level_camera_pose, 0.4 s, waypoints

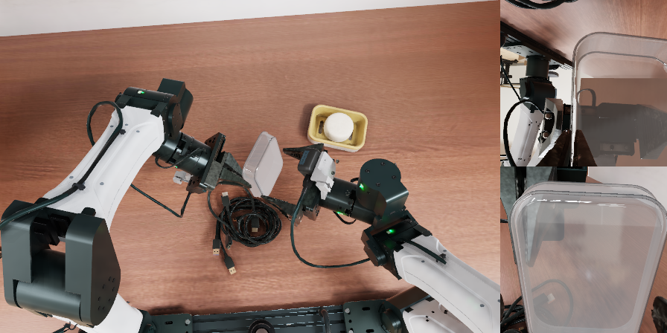R 52 625 198, -88 24 41, 42 0 91, 95. L -11 617 181, 82 50 -28, 30 5 95, 1. Camera 786, 0 95 32, 100 0 0
R513656299412524541542500591095 L497654295582550472530505595001

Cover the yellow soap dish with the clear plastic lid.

R510658302412526541543501590097 L497654295582551472530505595000
